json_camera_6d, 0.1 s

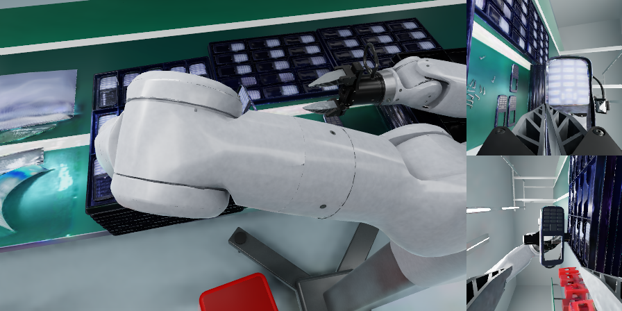R 170 -129 672, -98 16 -10, 1 56 83, 65. L 12 -84 684, 78 -28 55, 31 -59 -75, 1. Camera 762, -1 -56 -83
{"right": {"position": [0.170, -0.129, 0.672], "rotation": [-0.189, -0.815, 0.547, 0.010, 0.556, 0.831], "gripper": 0.065}, "left": {"position": [0.012, -0.084, 0.684], "rotation": [-0.537, -0.757, 0.373, 0.311, -0.589, -0.746], "gripper": 0.001}}

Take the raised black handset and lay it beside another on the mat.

{"right": {"position": [0.170, -0.129, 0.672], "rotation": [-0.189, -0.814, 0.549, 0.010, 0.557, 0.830], "gripper": 0.066}, "left": {"position": [0.046, -0.093, 0.688], "rotation": [-0.594, -0.700, 0.397, 0.154, -0.583, -0.798], "gripper": 0.000}}
